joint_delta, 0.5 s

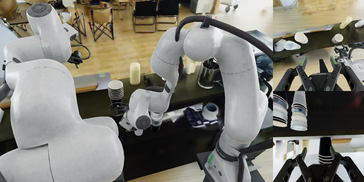R joints 43 27 12 -134 -123 126 -21, 435 95 373, 87 11 -48, -13 99 -1, 91. L joints 5 -63 7 -160 2 126 11, 349 360 718, 48 -1 -88, -1 -100 0, 91. Camera -462 205 1209, 76 -15 -63, -18 -98 1

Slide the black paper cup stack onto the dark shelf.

R490529493559426544489501 L500500500500500500500501
